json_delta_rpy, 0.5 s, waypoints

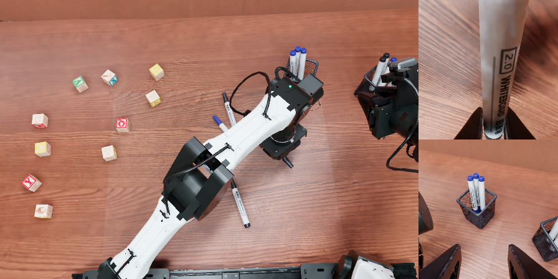R 347 -284 255, 77 27 -57, 30 -95 -4, 36. L 298 -132 55, -19 -12 -97, 60 -80 -1, 14. Camera 29 32 896, 35 2 -94, -3 -100 -3

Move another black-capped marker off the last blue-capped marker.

{"right": {"position": {"x": -8.1, "y": -1.0, "z": -23.4}, "rotation": {"roll": -2.3, "pitch": 0.4, "yaw": 2.5}, "grip": 0.36}, "left": {"position": {"x": -6.3, "y": -2.2, "z": -34.0}, "rotation": {"roll": -1.9, "pitch": 1.4, "yaw": -5.2}, "grip": 0.10}}
